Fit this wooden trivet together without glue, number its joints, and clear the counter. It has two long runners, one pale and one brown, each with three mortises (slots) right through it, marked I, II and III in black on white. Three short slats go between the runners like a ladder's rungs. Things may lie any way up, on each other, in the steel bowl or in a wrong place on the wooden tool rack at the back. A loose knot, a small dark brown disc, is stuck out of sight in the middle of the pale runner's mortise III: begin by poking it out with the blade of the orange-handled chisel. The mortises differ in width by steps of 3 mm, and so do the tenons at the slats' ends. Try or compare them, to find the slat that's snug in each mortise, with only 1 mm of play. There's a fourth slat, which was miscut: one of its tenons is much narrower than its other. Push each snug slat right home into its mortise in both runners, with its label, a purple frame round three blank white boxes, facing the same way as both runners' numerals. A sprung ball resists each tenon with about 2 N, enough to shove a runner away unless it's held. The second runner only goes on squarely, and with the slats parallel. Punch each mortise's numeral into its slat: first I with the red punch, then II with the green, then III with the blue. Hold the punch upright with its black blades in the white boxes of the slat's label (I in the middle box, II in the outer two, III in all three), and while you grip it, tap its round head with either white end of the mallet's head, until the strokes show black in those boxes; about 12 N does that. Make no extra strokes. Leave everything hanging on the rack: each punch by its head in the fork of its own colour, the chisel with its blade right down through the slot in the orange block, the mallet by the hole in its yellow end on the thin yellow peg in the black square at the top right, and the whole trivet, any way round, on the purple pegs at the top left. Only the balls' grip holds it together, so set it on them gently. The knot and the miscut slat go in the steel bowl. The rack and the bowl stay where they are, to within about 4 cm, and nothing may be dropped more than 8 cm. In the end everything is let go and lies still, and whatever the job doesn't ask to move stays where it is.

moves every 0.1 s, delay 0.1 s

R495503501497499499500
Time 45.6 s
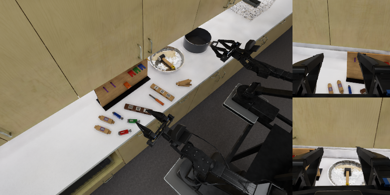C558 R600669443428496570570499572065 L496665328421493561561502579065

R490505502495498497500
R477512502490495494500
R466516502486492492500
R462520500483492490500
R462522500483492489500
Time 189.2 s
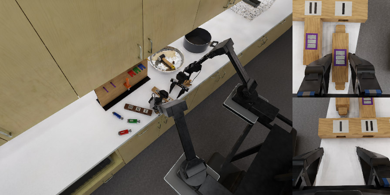C558 R553780426456572447424502565064 L531782400533585541575503434030

L503501501
L502501502501501499490
L501500503
L500500503
L500499502
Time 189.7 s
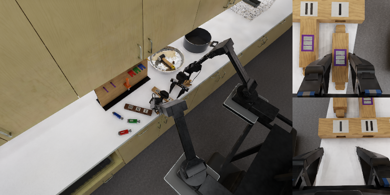C558 R553780426456572447424502565064 L532783400535584541575501434030

L500500502
L500500502
L498499503
L499499502
L499499502
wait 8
R498500499 L500500501
R496501497 L501500501
R494502495 L502500501
R493503492500500501500 L502500502
R493502492 L502500503499501501490
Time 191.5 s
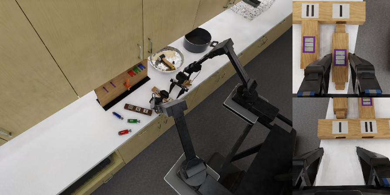C558 R552780425456572447424501565064 L532783401535584542575502433030

R493502493 L502500503
R493503493 L502500503
R493503493 L502501502
R493502493500500501500 L503501502
R494502493 L503501502
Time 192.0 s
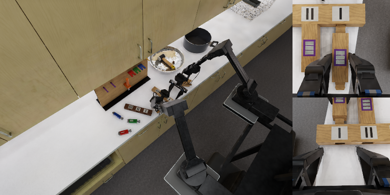C558 R550781423455572447424501566064 L533783402534585541573503432030

R496502495 L504500505
R497502496 L505501506
R498501497 L507500507
R498501497 L507500507
R499501497 L507499506
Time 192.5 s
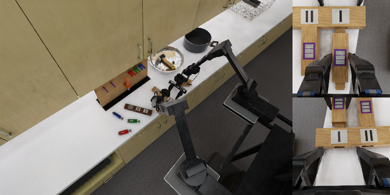C558 R549781422454572447425501566064 L534783403534585540574502433030

R499502497 L508499508
R498501497 L508499508
R499500497 L508499508
R499500497 L509499508
R500500497 L510499508
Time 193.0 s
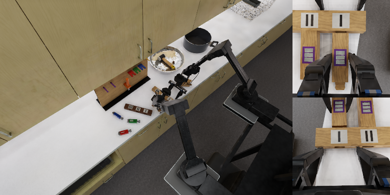C558 R549781422454572448425500566064 L536783405534585540574502433030

R500500497 L507499506
R499500497 L507499505
R500500500 L500500500
hold
hold
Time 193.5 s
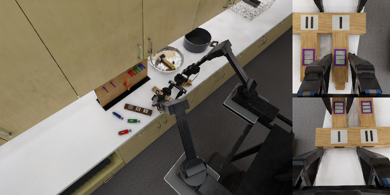C558 R549781422454572448425500566064 L536783405534585540574502432030

hold
hold
L501500500500500500514
L501500500500500500513
L501500500500500500510
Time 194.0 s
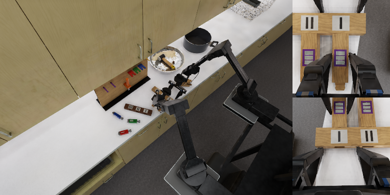C558 R548781422455572447424500565064 L536783406534585540574502433041

R501500503
R501500504
R501500504
R501500504
R501500504
R501500503
R500500502
R500500502
R500500502
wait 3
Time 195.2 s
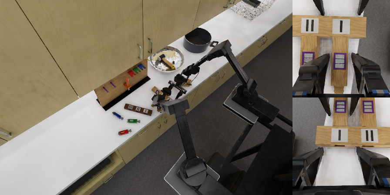C558 R549781422455572447424500565064 L536783406534585540574502432042

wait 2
R503497505500503499500 L495492494
R507494510501506498500 L489484488
R513486519501509496500 L485477488
R516478526502511495500 L480473490
R514479523502509496500 L482478493
R517478523503509496500 L488484497
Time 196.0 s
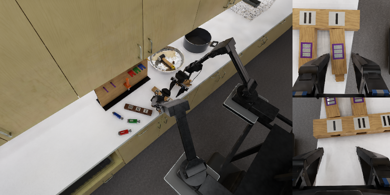C558 R553777429453575453432503574064 L534779400535585539573501432042

R519478523504510495500 L492489501
R521475526504511494500 L494492502
R516481520503508496500 L494492503
R518483520503508496500 L494492503
R522483521504510495500 L494492503
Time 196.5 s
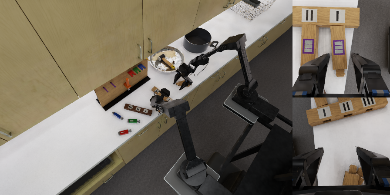C558 R560769439452580464445505583064 L533778399535585539573501432042

R523482523504511495500 L494493502
R522487521504510496500 L496496501
R520494517503508496500 L498498500
R517498514503507497500
R514499511502506497500
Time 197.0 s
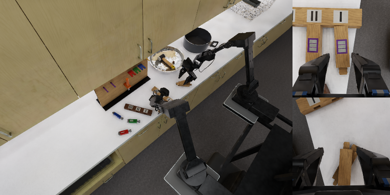C558 R570764449453585476460504591064 L532776400535585540574502432042

R512498508502505498500
R507498504501503499500
R506500503501502499500
R506501503501502499500
R507501504501503498500
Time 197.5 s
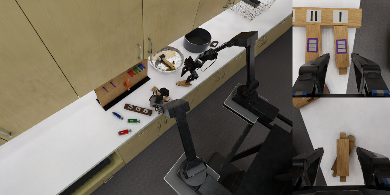C558 R573764452454586480465503594064 L532776400535585540574502432042

R508501504501503499500
R507501504501503499500
R505500503
R503499502
hold
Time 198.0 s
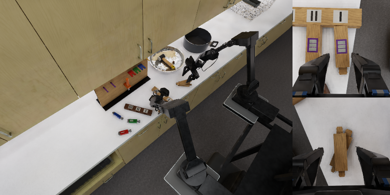C558 R575764454454587483469502595064 L532776400534585540574502432042

hold
hold
hold
hold
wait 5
R498506500500499500487
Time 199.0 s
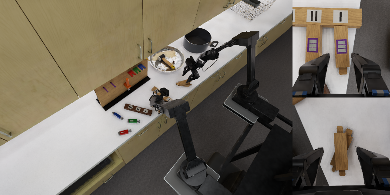C558 R576764454454587483469502595064 L532776400534585540574502432042

R495512499500498500487
R493520497500497499492
R490521497
R490517496
R490515496
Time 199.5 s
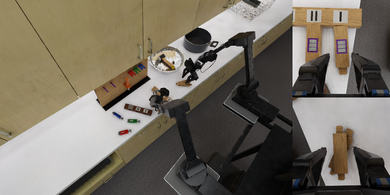C558 R575769453455588483468502595053 L532776400534585540574502432042

R491513497
R492513497
R493512496
R493509497
R493509497
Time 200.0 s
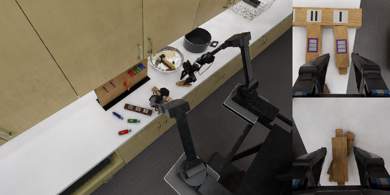C558 R572773453455588483468502595053 L532776400534585540574502432042

R493509497
R493510496
R494507497
R495505497
R496503497
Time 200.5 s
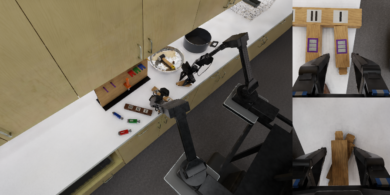C558 R571776452455588483468502595053 L532776400534585540574502432042

R497503498
R497503497
R498502498
R498501499500499500463
R499501499500499500463
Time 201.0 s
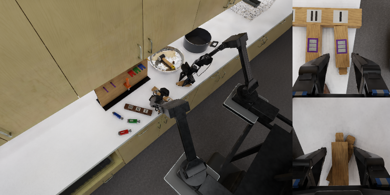C558 R570776452455588482467502594047 L532776400534585540574502432042

R500501500500499500476
R500501499499500500487
R500500500500500500487
R500500500500500500487
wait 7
R500494500 L502498502500499498518
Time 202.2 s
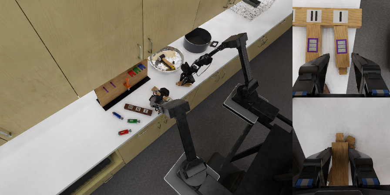C558 R570777452455588482466502594030 L532776400534585540574502432042

R500488500 L504496504500497495518
R499476499499500501490 L508492508500494488510
R497466498499501502490 L511487512500491483500
R491465490494503504490 L510485514501490481500
R486469483490505506490 L508485514501490480500
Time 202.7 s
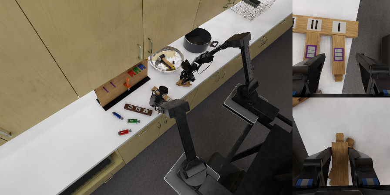C558 R569770452454587481467504594030 L536772403543579543577492437059

R481474477486506508490 L508486514501490480500
R478475475484507510490 L507484515502491480500
R475473476482509511490 L507481516503491479500
R473471476481509512490 L505477517503491477500
R472468478482509513490 L503476516503492478500
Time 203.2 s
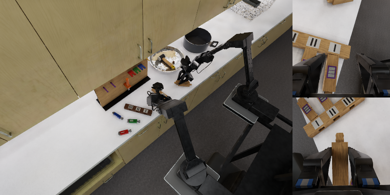C558 R561760442441574468475522594030 L540762409558562552579470447059

R471465480482509513490 L500475516504493479500
R472463483482509514490 L499474516505493479500
R473461485482509515490 L497473516506493479500
R474458488483509515490 L494470515506494479500
R475457491483509516490 L493469514507495479500
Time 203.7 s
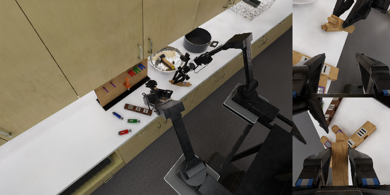C558 R549748435424551460482543588030 L542750416568538562572449452059

R476456493484508517490 L490467512508495479500
R478455495484508517490 L488464512509495478500
R480454498484508517490 L485463510509495479500
R482453500485508517490 L484463509510496480500
R485454502486508517490 L482464506511497480500
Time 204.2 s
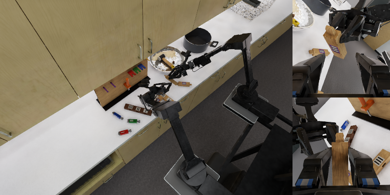C558 R538732432410521461480559578030 L539733422571508570557434450059

R488454504487508518490 L480464504511497481500
R491454507487508518490 L478464502512497481500
R492452508487508519490 L476463500513497482500
R495458509490507517490 L481474499510498487500
R498466507493506513490 L486487498506499493500
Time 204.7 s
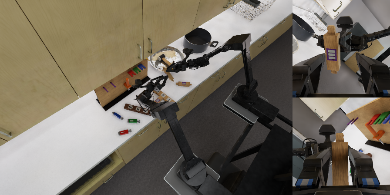C558 R533716435405491472473568568030 L532716423566476571540430440059

R500473506495504510490 L491495499503500496500
R501478504496503508490 L492497499502500497500
R501480503497503507490 L494498500502500497500
R501485502498502505490 L494500500
R501486501499501505490 L495502500
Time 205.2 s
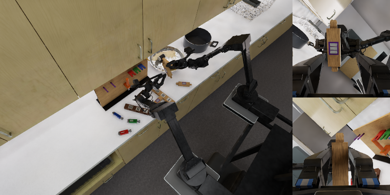C558 R532708437405477479469570564030 L530712423564469570535431437059

R502485502499502505490 L495503500
R502484502498502505490 L496503499
R502485502498502505490 L496503500
R502488500499501504490 L495503500
R502491499 L496503500
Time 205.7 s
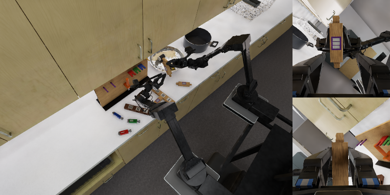C558 R532705438406472482467570563030 L529712423564469570535431437059

R502492499 L498501500
R502493499
R502493499
R501494499
R501497499
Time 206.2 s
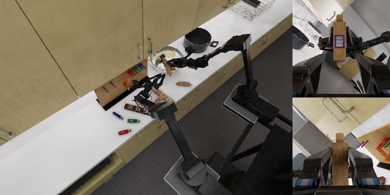C558 R532704438406470482466570563030 L528713423564468570535431437059

R500499500
hold
hold
L504499503500500500488
L507498506500501500488
L512495511499501500493
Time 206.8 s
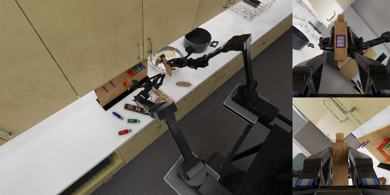C558 R532703438406470482466570563030 L528713423563468570535431437052

L517494514499502500500
L516495511
L516495510
L512495510
L510496508
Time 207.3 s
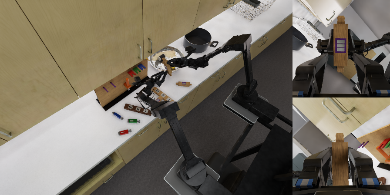C558 R532703438406470482466570563030 L532711427564469570535430437048

L511496507
L510497506
L510496507
L510496507
L509496507
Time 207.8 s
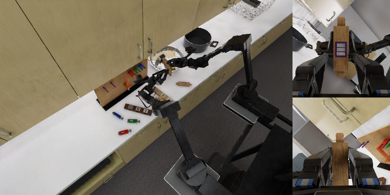C558 R532703438406470482466570563030 L535710430564469570535430437048

L509496507
L507497505
L506499503
L505500501
L505500501
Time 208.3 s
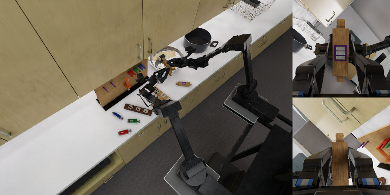C558 R532703438406470482466570563030 L536709432564469570535430437048

L504500501
L504500501
L504500501500501500468
L503500500500501500468
L502500500500500500480
L500499500500500500487
L501500500500500500487
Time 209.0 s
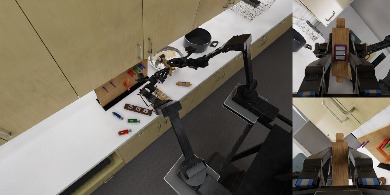C558 R532703438406470482466570563030 L537709432565469570534430437030

L501499500500500500487
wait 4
R500499500500500500526
R500500500500500500526
R500499500500500500519
L498499499
L496500499
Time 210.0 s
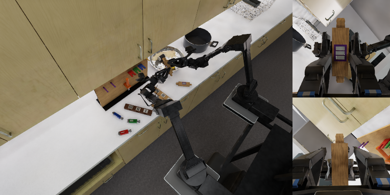C558 R532703438406470482466570563054 L538709432565469569534430437030

L497499499
L497499499
R508503501 L498499499
R515506503 L498499500
R526510505 L498499500
R534512509 L498499500
R532511509 L498499500
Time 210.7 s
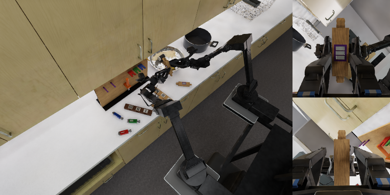C558 R537704438407470481465569563054 L538709432565469569534430437030

R527510507
R517507504 L500503499499501503490
R509506501 L502508498498502505490
R505504501 L504518496495504511490
R504504501 L506526495493506516490
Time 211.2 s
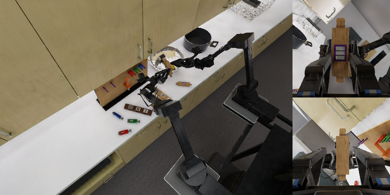C558 R544706440407469481465569563054 L539711431567473569535430438030

R504504502 L505532493492507519490
R504504501 L502532492492507520490
R499509498502498497511 L499534490492507520490
R494513495504495496511 L496535489491507521490
R489521491508491494507 L493535488492506521490
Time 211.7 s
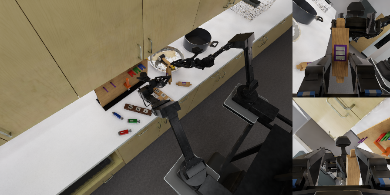C558 R544708439406472479465569564063 L540727426579504562548434443030

R485527488511489492500 L490533488492506521490
R483533486513487491500 L486533487493506521490
R483536485515485490500 L483533487493506522490
R483537485516485491500 L483532488493506522490
R485536486516486491500 L482532489494506522490
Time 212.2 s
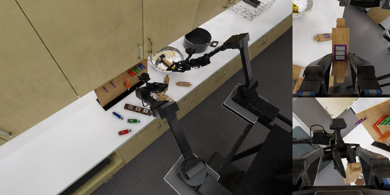C558 R539719435409488460461561569064 L535741420579533552561443445030

R487538488516486491500 L483534492494506522490
R489539489517486491500 L482537495494506522490
R491540493518487492500 L483539497494506522490
R492538495518488493500 L484540497495505521490
R492538497519488493500 L483540498495506522490
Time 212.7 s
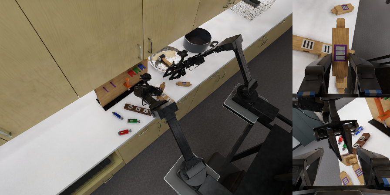C558 R535734432419512442454549574064 L526755417567561542572460443030

R492539499519488493500 L483538499496507522490
R493540503520488494500 L482535501496507522490
R494539505520488495500 L481532501497507521490
R494537508520489495500 L479530503498507522490
R494535509520489495500 L477528504498507523490
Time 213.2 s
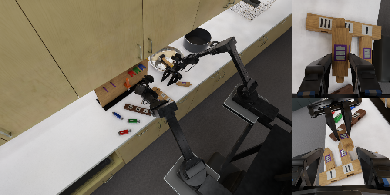C558 R534751433433537436444532577064 L516768415547582533576481437030

R494534512520489496500 L479526506499507520490
R493534514521489496500 L482524506499506518490
R494532516521490496500 L489525506500504512490
R493529518520491497500 L496527506500503508490
R492528516518492498500 L502522505500502504490
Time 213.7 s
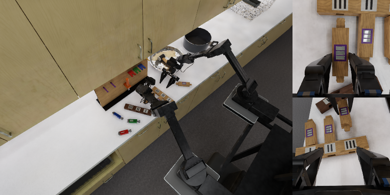C558 R533765440446560441434513574064 L507778416528592528573499432030

R491525513514494499500 L504517504
R492519509511495499500 L505511505
R491515503507497500500 L504507505
R491512500504499500500 L505505504
R492512498 L505505503
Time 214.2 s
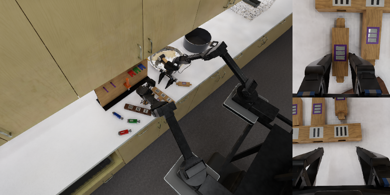C558 R532775444453571448428503569064 L506782417526592528573500431030

R492509497 L505504503
R493507497 L505504503
R492505498 L504503503
R492506498 L502502502
R491505497
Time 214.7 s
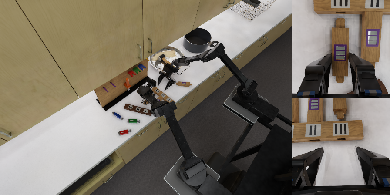C558 R531779444453572448428502569064 L507783417526592528572501431030

R492504496
R493501498
R494499498
R494499499
R494498499
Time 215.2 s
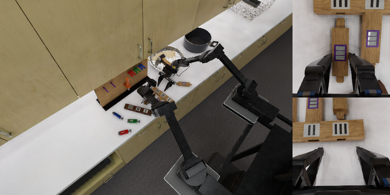C558 R530781443453572448428502569064 L508783418526592528572501430030

R495499498
R497499499
hold
hold
hold
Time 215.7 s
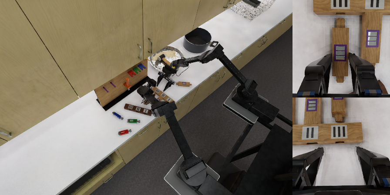C558 R529781443453572449427501569064 L508783418526592528572501430030

hold
R499501499 L501500501
R498501498500499500500
R496501496 L502500502
R495501493 L502500502
R496501494 L504500502
R497501496 L504500502
R498501497 L505500503
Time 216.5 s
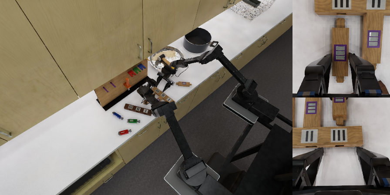C558 R527781441453572448427501568064 L507783418525592528572501431030

R498500498 L505500503
R499500498 L506500503
L505499504
L506500503
L507500504
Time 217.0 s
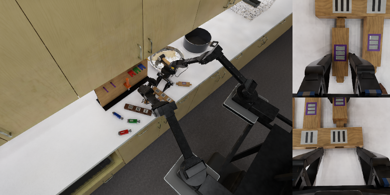C558 R527781441453572448427501568064 L508783419525592528572502431030

L508499506
L509500507
L509500507
L509499508
L511500508
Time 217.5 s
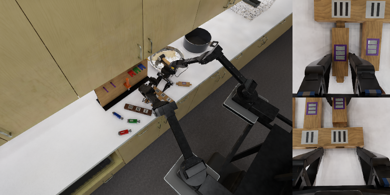C558 R527781441453572449427501568064 L510783421525593528572501431030

L512499509
L511500507
L513499508
L514500508
L513500508
